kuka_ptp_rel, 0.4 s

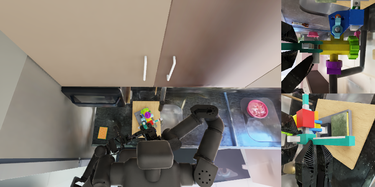R joints -98 -29 118 -151 59 19 85, 291 19 243, 57 23 -79, -38 93 -1, 22. L joints 35 34 -2 -125 108 43 -10, 249 15 214, 43 -90 -1, 4 1 100, 16. Camera 77 58 1347, 39 -1 -92, 0 -100 1

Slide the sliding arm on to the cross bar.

R: PTP_REL {A1 -2.33, A2 -1.00, A3 -3.07, A4 -1.49, A5 -4.36, A6 -0.76, A7 0.19}
R: GRIP(22.1)
L: GRIP(0.0)
